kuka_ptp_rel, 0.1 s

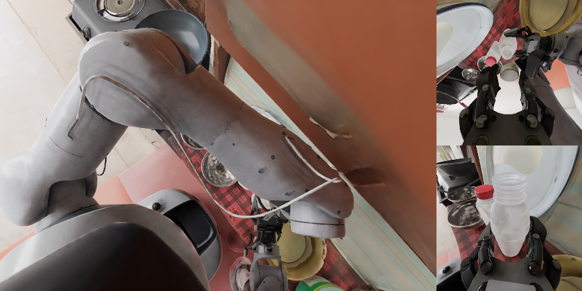R joints -103 -70 78 -110 -81 -32 1, 363 -50 118, 64 76 -12, 77 -64 0, 65. L joints 136 91 -152 -87 -53 28 -64, 347 -56 276, 0 1 -100, -63 -77 -1, 39. Camera 226 36 875, 15 20 -97, 80 -60 0

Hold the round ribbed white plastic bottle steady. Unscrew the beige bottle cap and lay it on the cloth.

R: GRIP(24.8)
L: PTP_REL {A1 -0.13, A2 0.05, A3 -0.12, A4 0.07, A5 -0.05, A6 0.02, A7 -0.15}
L: GRIP(0.0)
